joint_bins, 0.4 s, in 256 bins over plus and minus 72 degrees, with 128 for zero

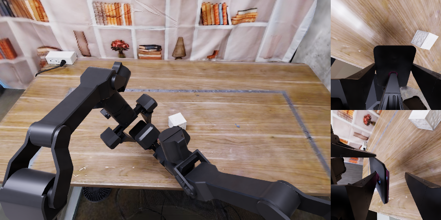R joints 41 109 59 23 6 71, 405 78 106, 73 50 -46, -14 -55 -82, 51. L joints -9 122 111 -71 21 -54, 426 113 128, 6 -38 -92, 67 -67 32, 60. Camera 50 28 644, 68 1 -73, 2 -100 0

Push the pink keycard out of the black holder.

128 123 122 129 128 128 148 128 129 129 127 128 129 59
